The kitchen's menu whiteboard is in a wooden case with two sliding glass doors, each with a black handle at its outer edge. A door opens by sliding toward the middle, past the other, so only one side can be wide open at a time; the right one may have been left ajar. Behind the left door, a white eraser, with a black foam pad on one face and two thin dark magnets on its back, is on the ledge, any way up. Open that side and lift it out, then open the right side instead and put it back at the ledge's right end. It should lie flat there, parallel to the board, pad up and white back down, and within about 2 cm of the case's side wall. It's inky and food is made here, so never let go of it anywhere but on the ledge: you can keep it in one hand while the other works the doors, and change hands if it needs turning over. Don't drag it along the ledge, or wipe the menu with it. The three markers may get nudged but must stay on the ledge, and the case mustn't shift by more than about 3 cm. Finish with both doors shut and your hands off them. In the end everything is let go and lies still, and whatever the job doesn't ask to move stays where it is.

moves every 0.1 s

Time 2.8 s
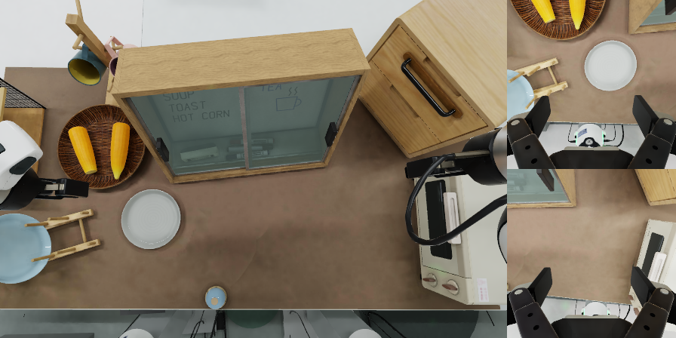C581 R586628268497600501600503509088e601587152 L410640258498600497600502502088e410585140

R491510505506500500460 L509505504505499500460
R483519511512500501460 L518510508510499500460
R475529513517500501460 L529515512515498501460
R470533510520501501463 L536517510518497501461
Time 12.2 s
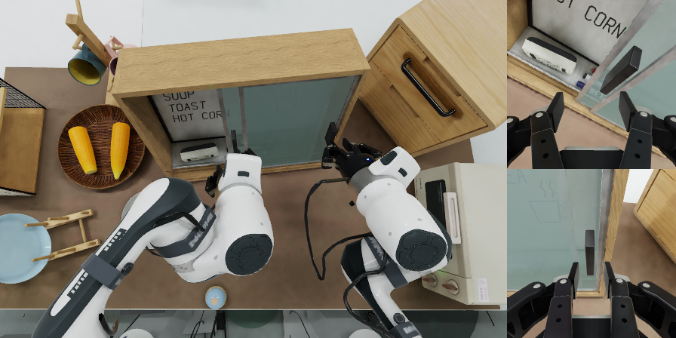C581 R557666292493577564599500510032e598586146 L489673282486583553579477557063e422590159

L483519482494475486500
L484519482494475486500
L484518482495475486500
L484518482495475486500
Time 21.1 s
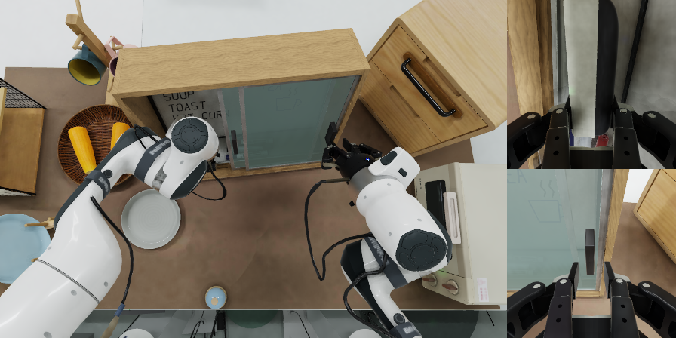C581 R558666292493577564599500510032e598586146 L472713296497599514480486597036e419608188

L500501500499500500465
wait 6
L500487501
L500472502
L501458503
L502447503
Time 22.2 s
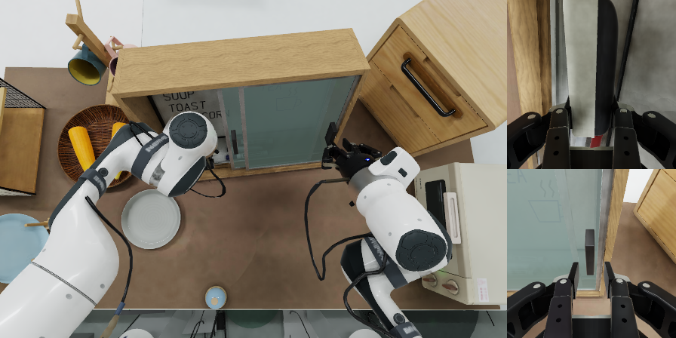C581 R558666292493577564599500510032e598586146 L470708297496599513479486597036e419607187

L504453500
L507458486502503499490
L509464473503503499490
L509472469503503499490
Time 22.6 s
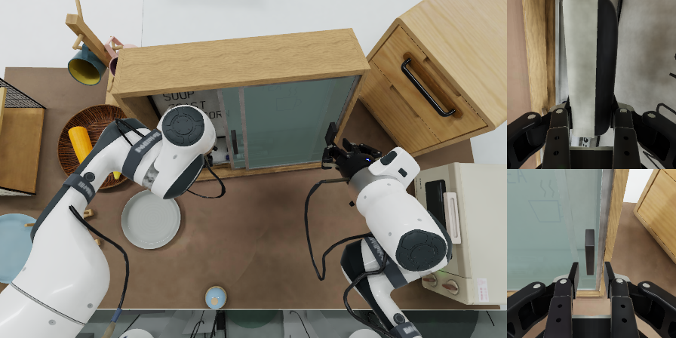C581 R558666292493577564599500510032e598586146 L471696296496599515479484596036e420603182

L507479458504502499490
L506484451506502499490
L505488446507501499490
L503491456506500499490
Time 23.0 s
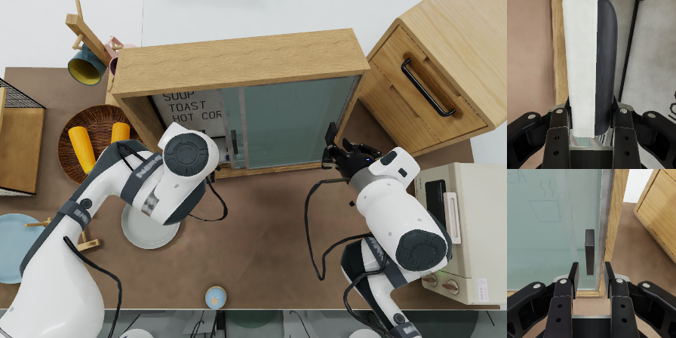C581 R558666292493577564599500510032e598586146 L473692287496598518482481596036e420597173

R499505504 L498488455506499499490
R498510507 L495484455507499498490
R497515511 L494482451507499498490
R496519515 L488476450506499499490
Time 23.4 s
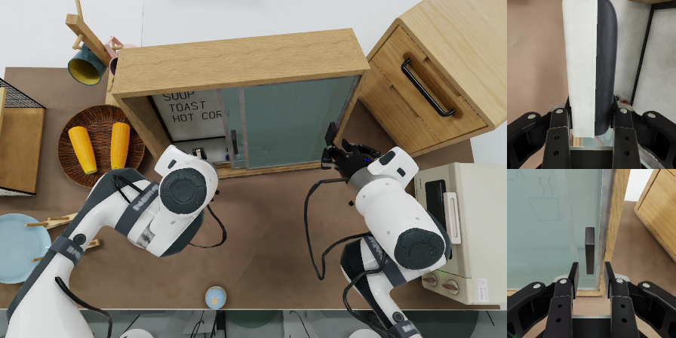C581 R557668292493577563599500511032e598586147 L472689274495597522481477596036e419590159

R495520518 L483473454506499499490
R495517521 L481473460505500499490
R495514521502501502500 L482476468505501499490
R495508519503501502500 L484481474504502499490
